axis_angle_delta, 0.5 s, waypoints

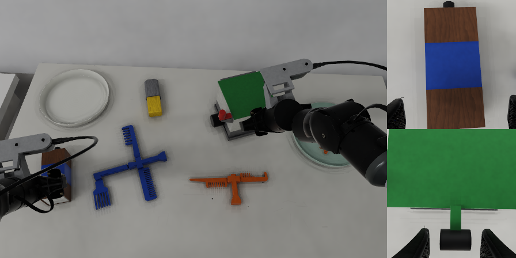R 451 -95 122, 44 17 -88, 36 -93 0, 39. L 285 356 90, 48 7 -88, 24 -97 5, 76. Camera 89 31 688, 50 4 -86, 7 -100 0

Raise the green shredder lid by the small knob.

right position: 0.5 0.2 -0.8; rotation: -0.11 -0.97 -0.21 0.3; gripper: 4.0
left position: 0.0 0.0 0.0; rotation: 0.50 0.28 -0.82 0.1; gripper: 7.6
